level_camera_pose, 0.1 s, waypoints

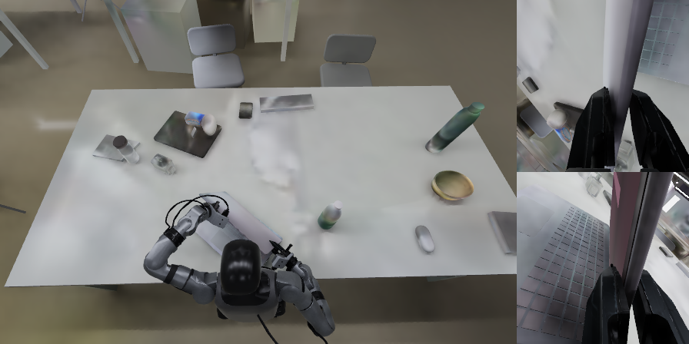R 59 1061 258, -71 11 70, 50 -61 61, 8. L -170 980 388, 25 83 49, -51 54 -66, 14. Camera 1189, 1 87 50, 100 -1 0
R515765314429511570550439561008 L457745347525583549449554434014

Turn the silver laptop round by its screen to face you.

R515765316428511569551441562000 L457745346525584549449554433000
